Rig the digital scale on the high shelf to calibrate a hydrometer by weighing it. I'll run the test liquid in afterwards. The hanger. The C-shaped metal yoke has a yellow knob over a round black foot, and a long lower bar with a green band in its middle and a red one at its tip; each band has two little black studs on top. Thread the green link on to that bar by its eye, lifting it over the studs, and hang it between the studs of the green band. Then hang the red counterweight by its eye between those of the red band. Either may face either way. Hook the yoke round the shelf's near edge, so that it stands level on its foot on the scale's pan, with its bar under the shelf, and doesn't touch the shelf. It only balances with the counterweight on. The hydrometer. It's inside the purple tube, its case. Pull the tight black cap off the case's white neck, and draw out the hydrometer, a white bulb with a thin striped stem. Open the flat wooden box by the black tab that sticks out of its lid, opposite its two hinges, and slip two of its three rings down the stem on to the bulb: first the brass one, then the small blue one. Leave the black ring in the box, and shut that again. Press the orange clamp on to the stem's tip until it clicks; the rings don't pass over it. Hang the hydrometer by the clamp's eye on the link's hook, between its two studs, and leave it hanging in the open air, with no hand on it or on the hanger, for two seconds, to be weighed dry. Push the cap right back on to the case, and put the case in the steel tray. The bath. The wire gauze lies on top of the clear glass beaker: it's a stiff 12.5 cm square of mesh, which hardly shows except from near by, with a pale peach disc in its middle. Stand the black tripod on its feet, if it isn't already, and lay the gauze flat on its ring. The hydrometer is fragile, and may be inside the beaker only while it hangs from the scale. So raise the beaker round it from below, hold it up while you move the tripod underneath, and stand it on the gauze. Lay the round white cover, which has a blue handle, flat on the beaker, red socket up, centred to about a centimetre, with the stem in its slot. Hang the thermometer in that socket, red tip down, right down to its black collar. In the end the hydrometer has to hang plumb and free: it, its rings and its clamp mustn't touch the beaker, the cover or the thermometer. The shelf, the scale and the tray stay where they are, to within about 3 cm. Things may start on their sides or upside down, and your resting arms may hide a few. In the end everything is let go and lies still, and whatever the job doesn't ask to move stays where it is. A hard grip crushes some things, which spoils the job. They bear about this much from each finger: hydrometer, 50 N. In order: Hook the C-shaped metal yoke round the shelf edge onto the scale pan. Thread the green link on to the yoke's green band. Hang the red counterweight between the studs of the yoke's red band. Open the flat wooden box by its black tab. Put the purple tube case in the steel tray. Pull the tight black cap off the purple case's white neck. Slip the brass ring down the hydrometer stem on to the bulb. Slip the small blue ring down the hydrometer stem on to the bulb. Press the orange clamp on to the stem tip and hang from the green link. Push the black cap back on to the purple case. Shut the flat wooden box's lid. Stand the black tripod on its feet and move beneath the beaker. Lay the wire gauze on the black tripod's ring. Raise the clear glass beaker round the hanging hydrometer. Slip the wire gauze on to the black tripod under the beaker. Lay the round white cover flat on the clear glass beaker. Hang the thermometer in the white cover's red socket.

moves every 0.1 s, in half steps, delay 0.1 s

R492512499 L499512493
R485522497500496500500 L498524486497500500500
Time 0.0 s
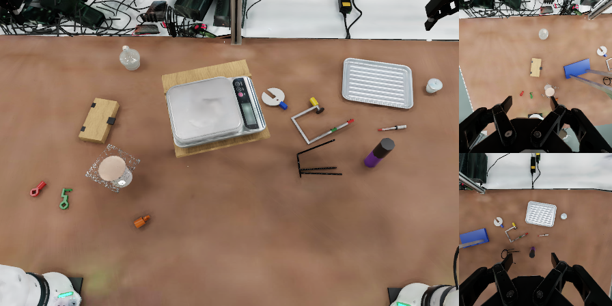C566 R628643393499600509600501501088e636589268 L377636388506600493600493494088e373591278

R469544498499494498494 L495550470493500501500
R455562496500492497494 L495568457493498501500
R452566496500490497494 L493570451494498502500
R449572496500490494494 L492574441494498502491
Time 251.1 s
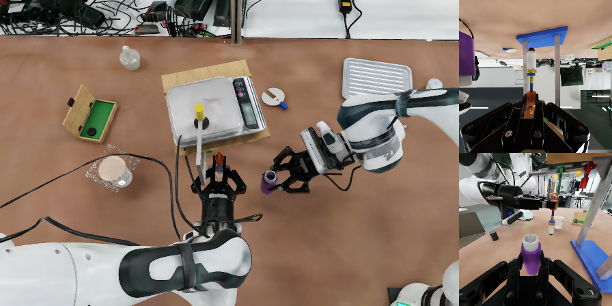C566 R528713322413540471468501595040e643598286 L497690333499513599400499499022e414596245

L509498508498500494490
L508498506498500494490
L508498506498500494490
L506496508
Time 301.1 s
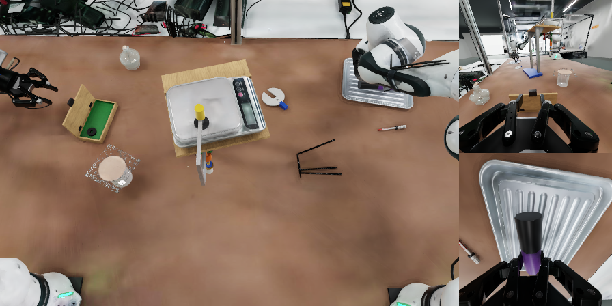C566 R647749433541591499504499600040e639644322 L358720400594527481479504402045e346652325

R500514506 L503512503491498502500
R500512506 L503512503491496502500
R501512504 L501512502493498501500
R501514504 L501510502
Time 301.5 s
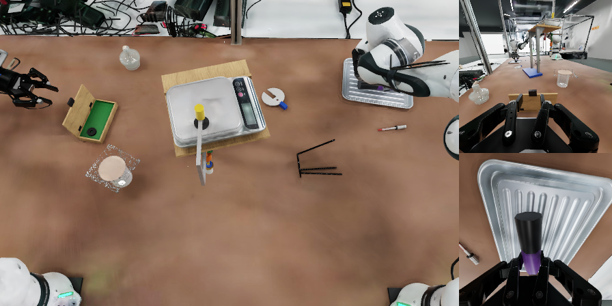C566 R647749433541591500504499600040e639644322 L359721400594527481479502402045e346652325

R500514503 L500508503
R500514503 L500506503
R500514503 L500504503
R500514503 L500504503
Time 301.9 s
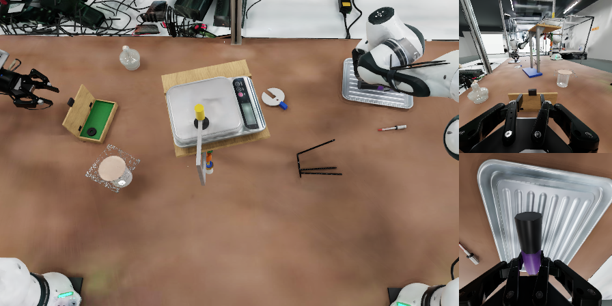C566 R647749433541591500504499600040e639644323 L359721400594527480479502402045e346652325

R500514503 L500504503
R501512502 L500504503
R501508502 L500504503
R501504502 L500504503
L500504503
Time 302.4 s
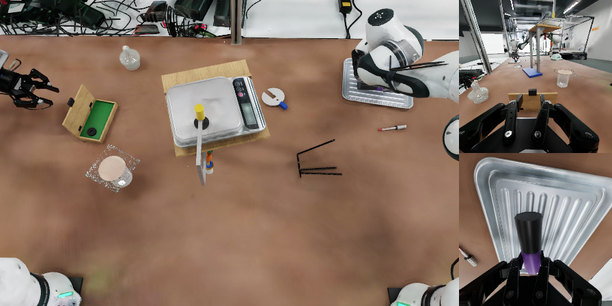C566 R647750433541591500504499600040e639645323 L359721400594527480479501402045e346653325

hold
hold
hold
hold
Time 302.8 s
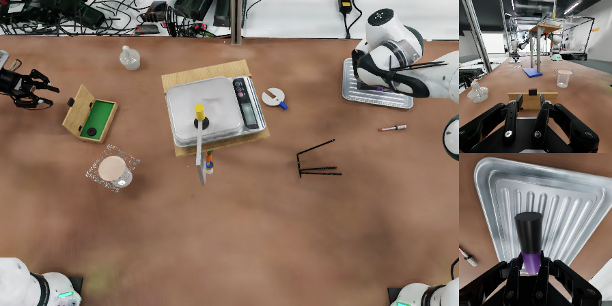C566 R647751433541591500504498600040e639645323 L359722400594526480480500402045e346653325

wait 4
L504502499
L510502499
L525506495500498503500
L539510493
L548512488
L551508486501496504500
L544502484
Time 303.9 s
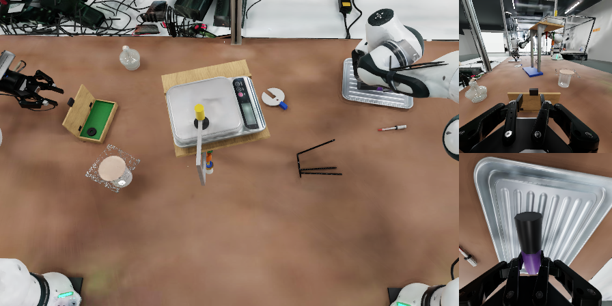C566 R647751433541591500504498600040e639645323 L361724401594527480480499402045e348653325

L537496482
L529494478
L522496479
L520498477
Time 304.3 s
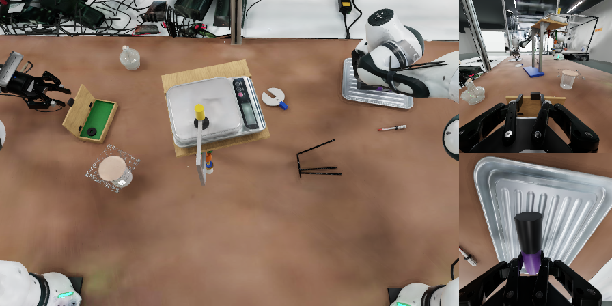C566 R647751433541591500503499600040e639645323 L367725401594527481481498402045e352649326

L522500479
L517500480
L516500481
L513498481505502503500
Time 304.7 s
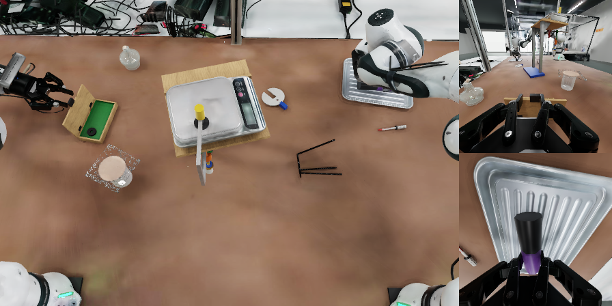C566 R647751433541591500503499600040e639645323 L369725400595527482482498402045e354647326

L511498482505500503500
L509496482505500503500e510468494
L507496484505500503460e509468492
L506496482507502502460
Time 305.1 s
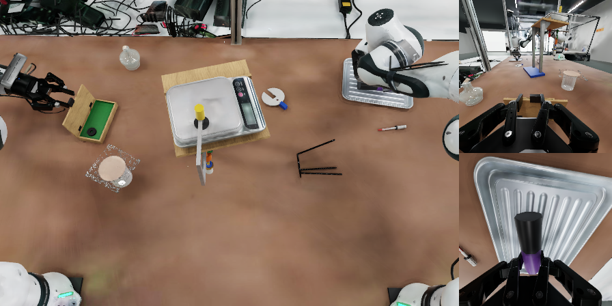C566 R647751433541591500503499600040e639645323 L370726400595527482482498402045e354647326

L506496479506502500460
L504498480504502502472
L504498480504502502475
L504498480504502502475
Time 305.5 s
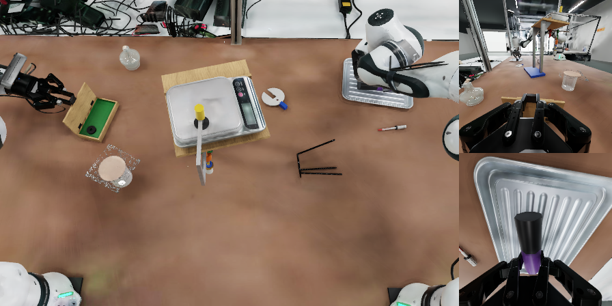C566 R647751433541591500503499600040e639645323 L370725400595527483483498402026e354646326

L504498480504502502475
L504498480504502502490
L504498480
L503498482
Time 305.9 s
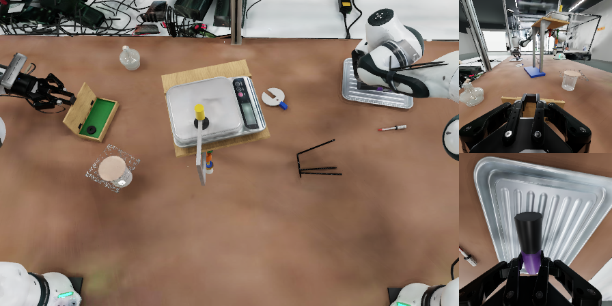C566 R647751433541591500503499600040e639645323 L371725400594528483482499402026e354645326

L503500485
L502500487
L503502492
L503502495
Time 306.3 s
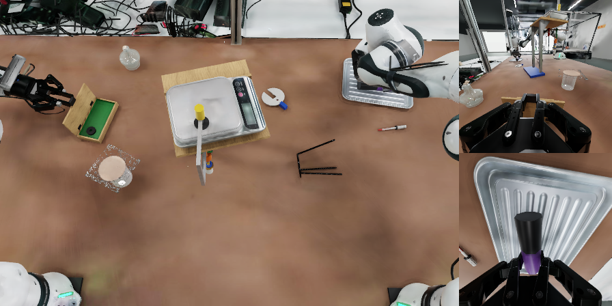C566 R647751433541591500503499600040e639645323 L371725399595528483483501402026e355643325

L503502495
L502502496
L502500496
L502500496
L502500496
L502500496
L502500496
L502500496
L502500496
L502500496
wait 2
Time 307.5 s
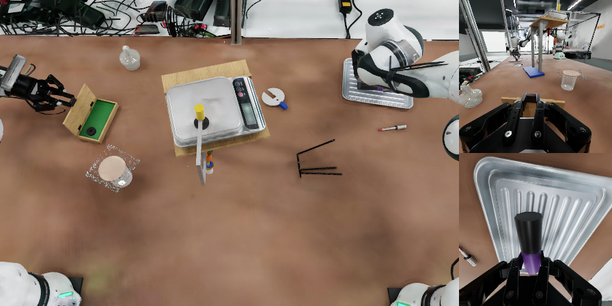C566 R647751433541591500503499600040e639645323 L371725398594528483482501402026e355643325

hold
L497500497
L497500497
R500502500501498502518 L497500497
R498502501501498502518 L497500497
R498502501501500502518
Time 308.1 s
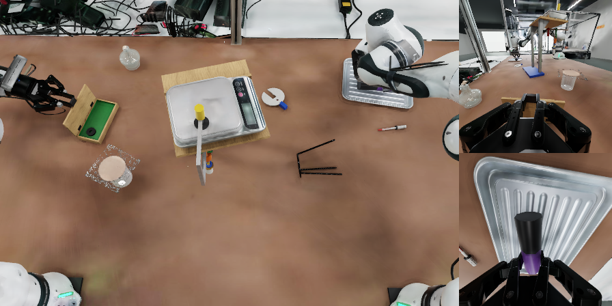C566 R647751433541591500503498600044e639645323 L371725398594528483482500402026e355643325

R500502497498500501511
R501494492
R499486493
R498482494
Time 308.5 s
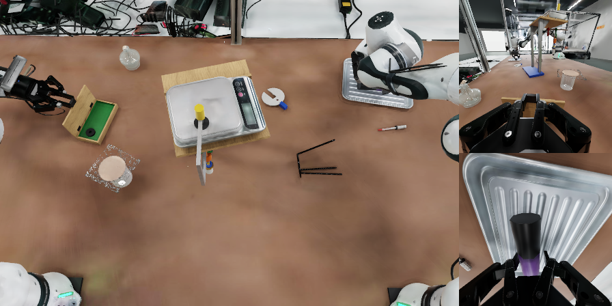C566 R648753434541591501503497600058e639646323 L371725398594529482482500402026e355643325

R498480491
R497482490
R497484490
R497484490
R492474488 L503498503503502503490
R490466488 L507498502502502506490
R477444485 L514498501504500517490
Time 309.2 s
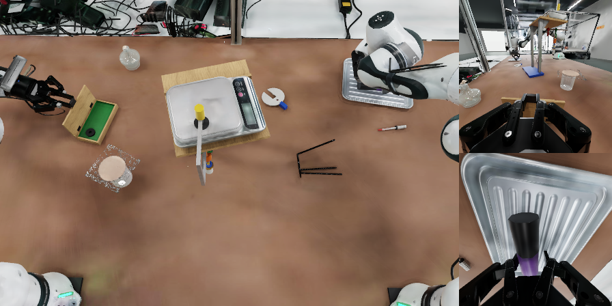C566 R648753435540591502503497600058e639646323 L371725397594529482482500402026e356642325

R466424482 L523498499505500525490
R450410463496500498500 L527498498507500533490
R439400444495502497500 L530500495507498536490
R440410433493502498500 L527500495507496533490
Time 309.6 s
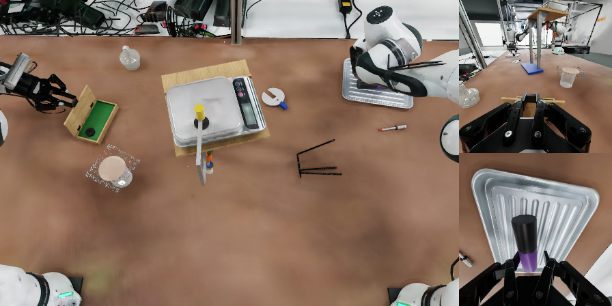C566 R645749437541591504501495600058e638645323 L373725398591536481480500402026e360639325

R439418413493504498500 L526502494508494530490
R439428397493506498500 L522504492508494528490
R438432384495506497500 L522504492508494528490e537428463
R454444397495506497500 L515504493505496522490e522444468
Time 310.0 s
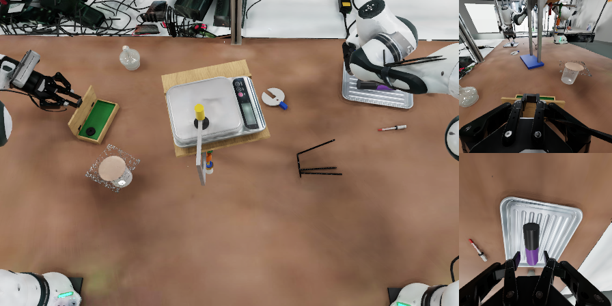C566 R636739434542591506499494600058e635637320 L377725397585550482479500402026e369630322

R456442393496506498493 L516504494505496522490
R455440391499506498493 L518504493505496525490
R451442390500506500493 L519506494504496526490
R445438384503504500485 L525506495505496530490
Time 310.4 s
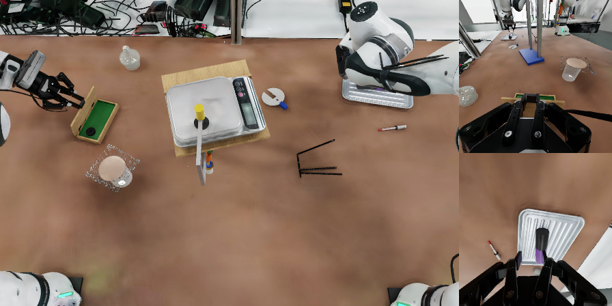C566 R628734425542590506498494600051e633627315 L379726396579560484479501402026e374623318

R443438378503504500486 L526508494504494533490
R451442381503504500486 L525506495503494531490
R454444379506504500494 L525508495503492531490
R456444374507504502494 L523508496503492531490
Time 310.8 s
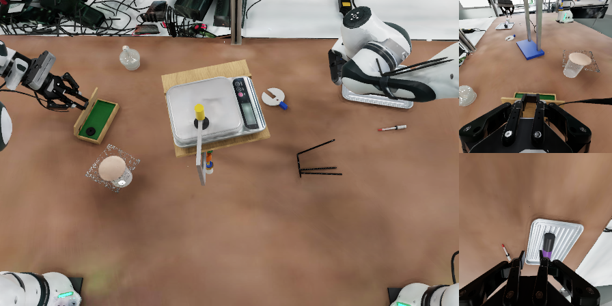C566 R620729418541591508497492600036e632619309 L382727396571569485478501402026e379618314

R456446372507504502494 L520510496505492530490
R457448366507504502500 L520510496505492530490
R457448363508504501500 L520510496505492530490
R456450362510506502500 L520512496503492531490
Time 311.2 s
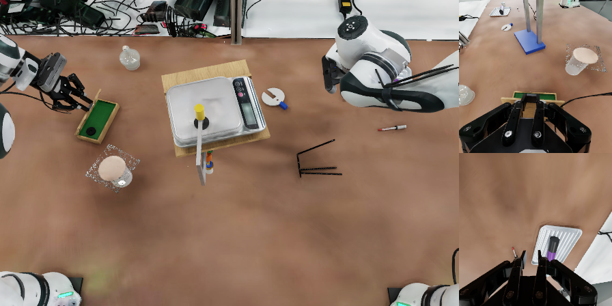C566 R610724407539591514496487599030e631609300 L386728395560579488478501402026e385613309

R474460383506506500500 L514508498502494524490
R477462380508506501500 L512508498502494524490e514474470
R476466379510506502500 L510508499504494526490e512474471
R469468371511506504500 L512510498505492527490
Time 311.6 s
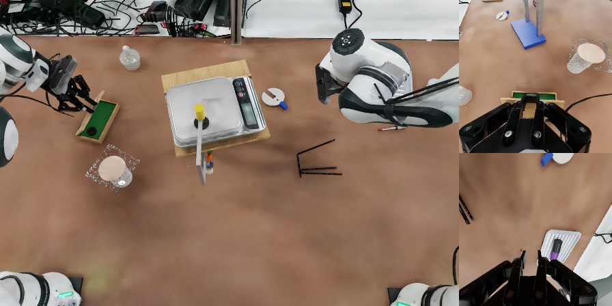C566 R603720397537591519495481598030e629602292 L388730394551585489478501402026e389610305

R481470385508506501500 L508508501504492523490
R483470381509506498500 L508508501505492525490
R483472378512508498500 L510510499505492525490
R476474370513508500500 L510512499506494529490
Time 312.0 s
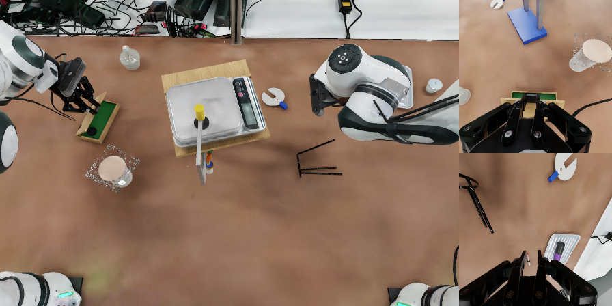C566 R596718387534591524495476597030e628597284 L390731394543590491479500402026e392608302

R489478388512508498500 L507510499505494525490
R493478387512506495500 L507510499505494525490
R495482386515508495500 L507512499505494525490
R488486378516508494500 L508514501506492529490
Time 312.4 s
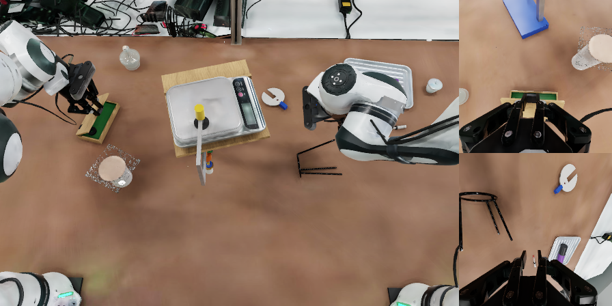C566 R589717376532591528496472596030e627593276 L392733394533594493478500402026e395607300

R484490374518508493500 L510516499508492530490
R486494373519506489500 L510518499509492532490
R490494377519506489500 L507516499508494530490
R494500382520508486500 L507518499509494532490
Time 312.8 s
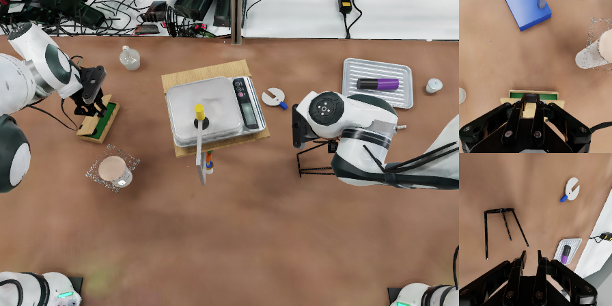C566 R580718363532589533498466594030e625591269 L394735393521598495479500402026e400606297

R498504386520510483500 L507520502507494533490
R507504400518510482500 L505518506509496532490
R506508405517510477500 L505522509509496535490
R507510413516510476500 L503524510510496533490
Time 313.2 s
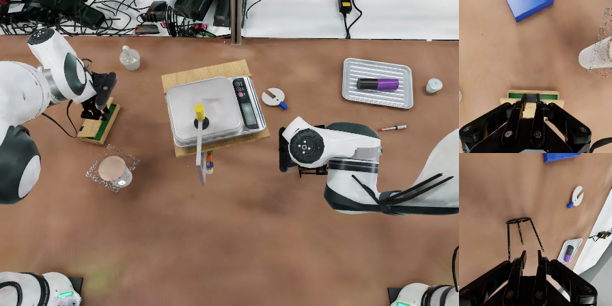C566 R572720350535586538498460592030e622590265 L396738392507600498480499402026e405607295

R513510429514510480500 L502520512509496529490
R511516436512508480500 L502522512510496531490
R514518446510508481500 L500520513509496529490
R517512459509508482500 L499518511509496526490e536520496
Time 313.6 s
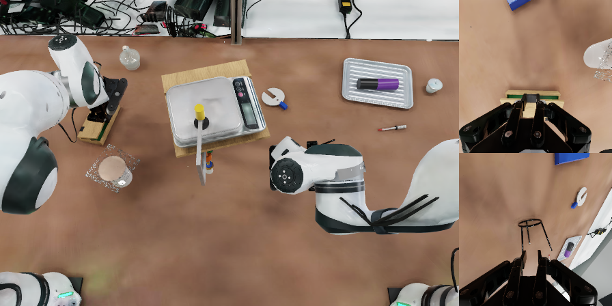C566 R569722341541581541496457590030e620591265 L397741391495600500480499402026e411609293

R515508466508508485500 L498520513509498526490
R512504471508508485500 L498520513511498528490
R516500476510508487500 L498522513512498529490
R517498477510506487500 L498524513513498531490
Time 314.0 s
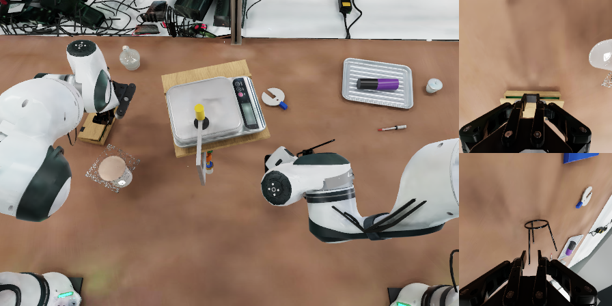C566 R567725337544580541496456590030e617592268 L398743391484599501480498402026e416612292

R521496482508506488500 L498520513511498525490
R524492485508506491500 L496520514511498525490
R526490488508506491500 L496520514511498525490
R528488489508506491500 L497516515509498523490
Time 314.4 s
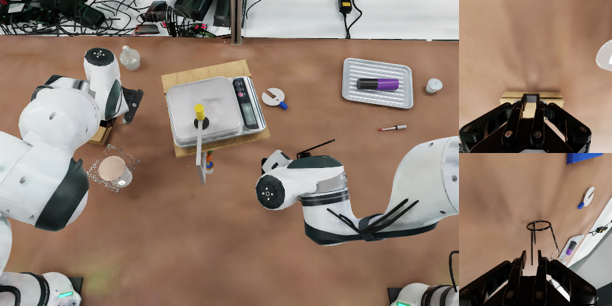C566 R566726335546579541495456590030e616593270 L398746391473596504481499402026e422616290

R528488489508506491500 L496516517509498523490
R528488487508506491500 L497514518510498521490
R528488487508506491500 L497512518509498516490
R528488487508506491500 L497510518509498513490
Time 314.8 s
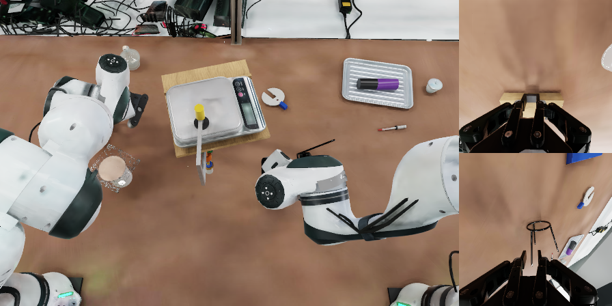C566 R566726335546579541496456590030e616593270 L398747391466594505481499402026e427619289

R528488487508504491500 L497510518506498510490
R528488487508504491500 L497510518506498510490
R528488487508504491500 L497510518506498508490
R528488487508504491500 L497510518506498508490
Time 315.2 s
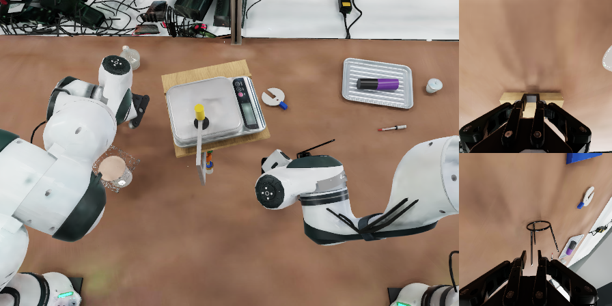C566 R566726335546579541496456590030e616593270 L398747391464593506481499402026e428620288

R528488487508504491500 L497510518506498508490
R524490488506504492500 L497510518506498508490
R521494490506502495500 L497510518506498508490
R516498494 L497510518506498508490
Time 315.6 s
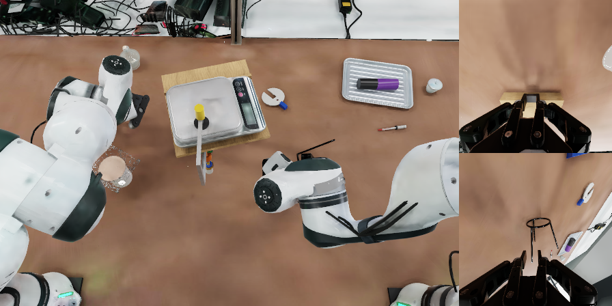C566 R568725335549576542496454589030e616593270 L398747391464593506481499402026e428620288

R515500495 L497510518506500508490
R515500495 L497510518505500506490
R512498495 L497510518505500506490
R512498495 L497510518505500506490
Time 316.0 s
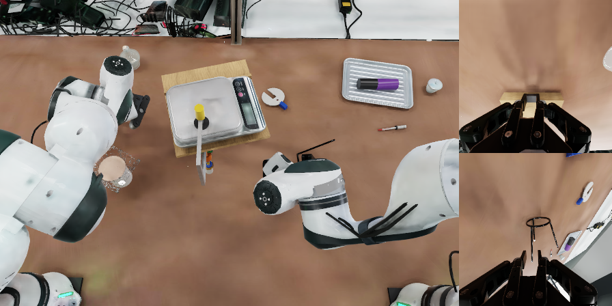C566 R568725334549576543496453588030e616593270 L398747391463593506481499402026e428620288

R512498495 L497510518505500506490
R510498497 L497510518505500506490
R509496498 L497510518505500506490
R509496498 L497510518505500506490
R509496498 L497510518505500506490
R509496498 L497510518505500506490
R509496498 L497510518505500506490
R509496498 L497510518505500506490
R507494499 L497510518505500506490
R506494500 L497510518505500506490
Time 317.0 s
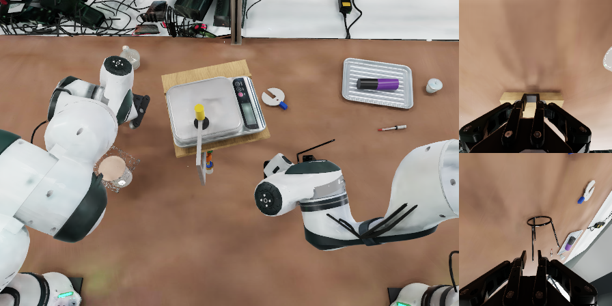C566 R569726334550576543495453588030e616593270 L398747391463593506481499402026e428620288

R504492502 L497510518505500506490
R501492502 L497510518505500506490
R501492502 L497510518505500506490
R501492502 L497510518505500506519
R501492502 L497510518505500506519
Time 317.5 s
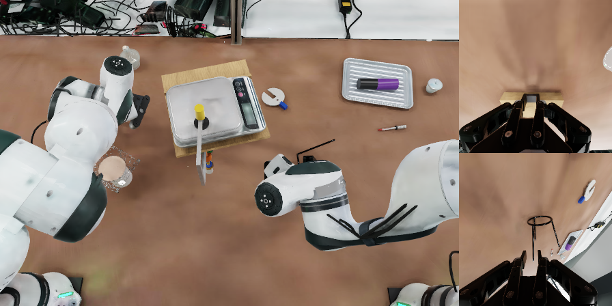C566 R569726334550575543495453588030e616593270 L398747391463593506481499402026e429620288

R501492502 L497510518505500506519
R501492502 L497510518505500506513
R503494500 L503504519505500503500
R503496500 L503500513
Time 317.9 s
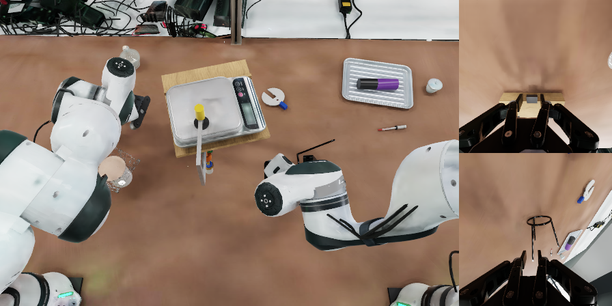C566 R569725334550575543495453588030e616593270 L397749391461592507481499402045e430622288

L504498507
L504496505
L504494505
L504496505
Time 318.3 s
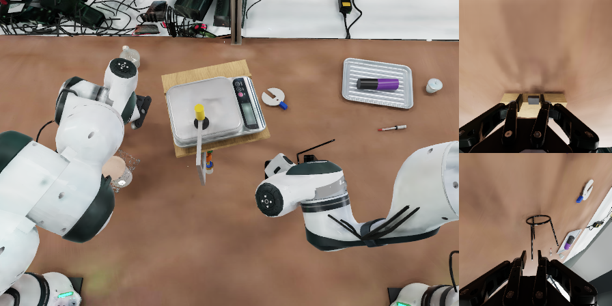C566 R570725334550575543495452588030e616593269 L397749392460591507482500402045e431624289

L504496502
R503506503 L506488500499498496500
R505512506 L510482499496494493500
R513526512 L515464495491488487500
R521540519 L519448492485480479500
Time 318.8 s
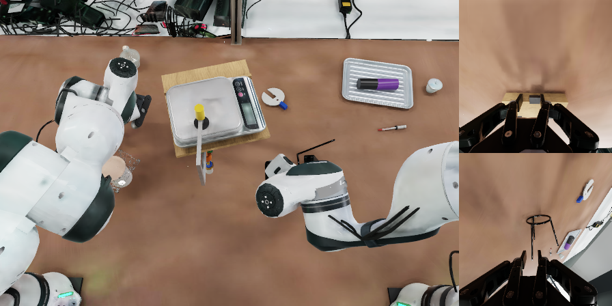C566 R570725334550575544495452588030e616593269 L397749393460591508482500402045e430623289

R525552523 L515436487478474471500
R525562526 L513428484473468462500
R519564523495502504500 L503428482472464458500
R515562521495502504500 L496432480471462454500
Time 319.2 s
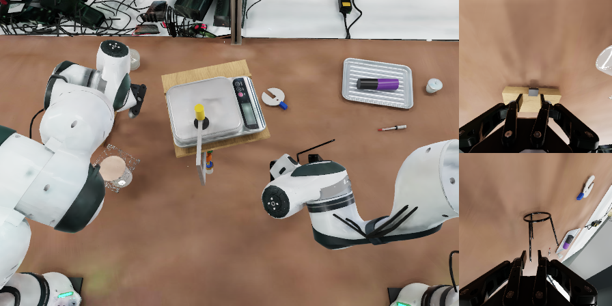C566 R574728337550573546493450586030e616593271 L396742392466594495495492400045e425620292

R509556516495502504500 L496440480471464454500
R506550513494502505500 L500446479471466454500
R502542512494502505500 L505450478473468452493
R501536510495502504500 L509452477473468452493
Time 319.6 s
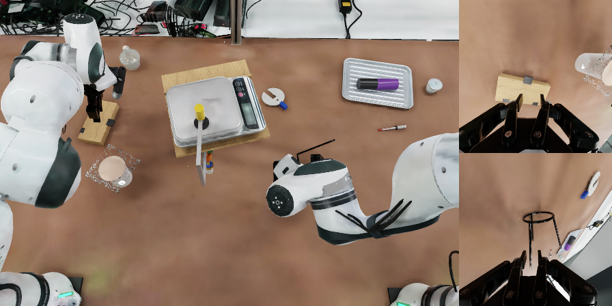C566 R576732339550573546493450586030e616595274 L390734389484596476514478403045e415616298

R499530508495502504500 L512454477473468452488
R497528505495502504500 L512452477474468451495
R497528503494502502500 L513452478475468453493
R497528503494502502500 L512452480477468454500
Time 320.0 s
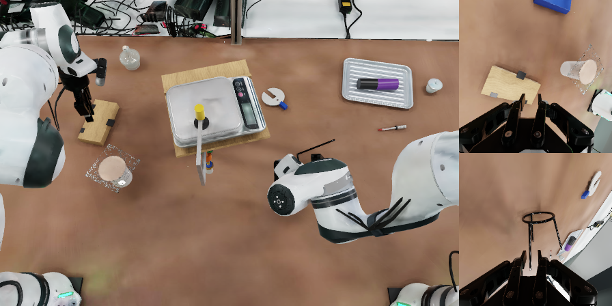C566 R577733339550573546493450586030e616595275 L387729385506592461526461412033e406616304

R498528504494502502470 L513456478477468454500
R498528504494502502470 L515458477475466455500
R497526505494502502472 L516462476476464457500e428500527
R497526505494502502489 L515464477475464458500e430502526
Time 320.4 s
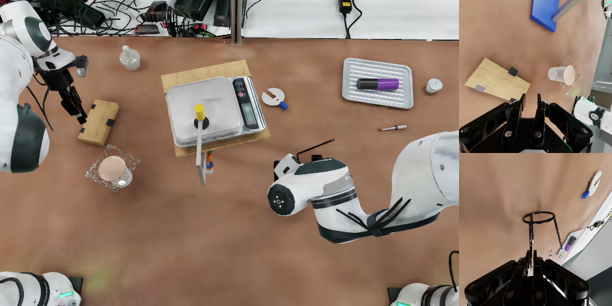C566 R577733339550573546493450586008e616595275 L384725379529583453532445423031e397617309

R497526505494502502500 L516468476478464459500
R497526505494502502500 L516466476476462457500
R497526505494502502500 L516468473478462459500
R497526505494502502496 L517472470476462460500
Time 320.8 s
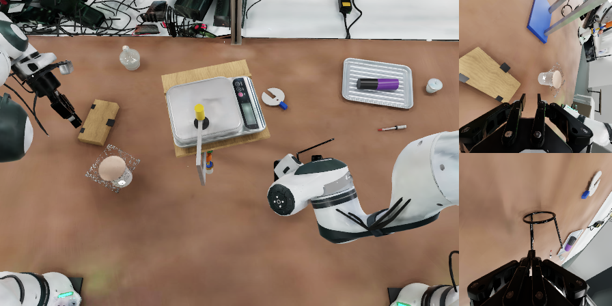C566 R577733339550573546493450586005e616595275 L383723374547572449535432436031e389618312

R495526504494502502496 L518476466476462460500
R494524502495502504496 L521478463476462460500
R494522500 L523480462478460459500
R493520498 L523480459478460459500
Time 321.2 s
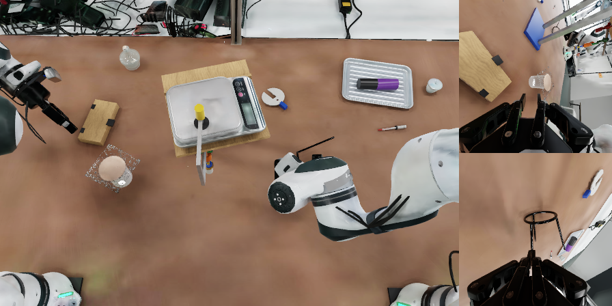C566 R577734340550574545494451587005e616596276 L381721367568554451534417455031e382620315

R492518497 L523482459478458459500
R492516497 L525482458478458459500
R492516497 L525482458479458460500
R492516497 L526484460479460460500
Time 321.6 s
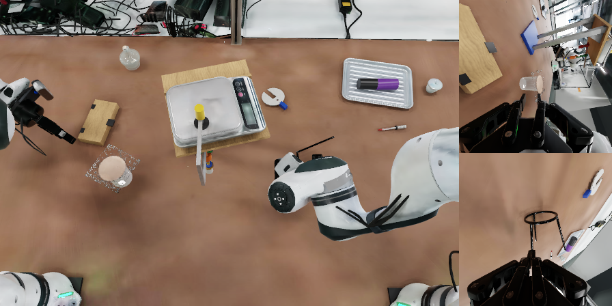C566 R577734341550574545494450587005e616596276 L382722359584536459527407474031e377622317

R492516497 L526486462482462463500
R492516497 L524486466483464465500
R492516497 L523484483489472472500e468494496
R492516497 L521482487492474475500e469494495
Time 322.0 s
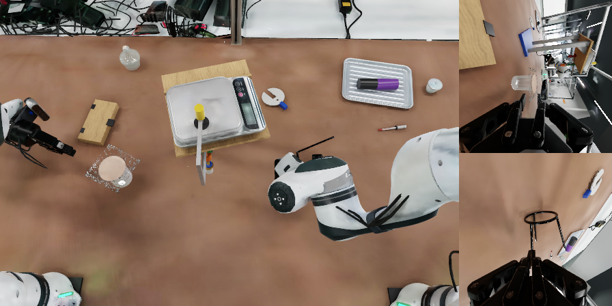C566 R577734341550574545494450587005e616596276 L382724351593521468518402488031e373623318

R492516497 L522480495496476477500
R492516497 L520478496497476479500
R492516497 L518478503499480483500
R492516497 L517478504500482484500
